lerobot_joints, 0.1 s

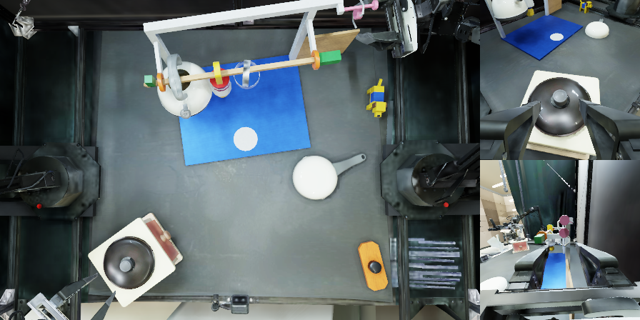R joints -90 26 28 96 110 -141, 326 -252 222, -16 93 32, 99 17 -1, 53. L joints -81 7 20 45 103 -134, -221 285 185, 61 -60 -52, -70 -71 -1, 46. Camera 3 -10 870, 6 1 -100, 0 -100 -1
{"right_j1.pos": -89.6, "right_j2.pos": 25.5, "right_j3.pos": 28.3, "right_j4.pos": 95.5, "right_j5.pos": 109.9, "right_j6.pos": -140.8, "right_grip.pos": 84, "left_j1.pos": -80.9, "left_j2.pos": 6.5, "left_j3.pos": 20.0, "left_j4.pos": 44.6, "left_j5.pos": 103.0, "left_j6.pos": -133.8, "left_grip.pos": 73}

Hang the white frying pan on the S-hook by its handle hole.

{"right_j1.pos": -92.7, "right_j2.pos": 26.1, "right_j3.pos": 27.9, "right_j4.pos": 93.6, "right_j5.pos": 111.6, "right_j6.pos": -141.3, "right_grip.pos": 84, "left_j1.pos": -80.9, "left_j2.pos": 6.5, "left_j3.pos": 20.0, "left_j4.pos": 44.6, "left_j5.pos": 103.0, "left_j6.pos": -133.8, "left_grip.pos": 75}
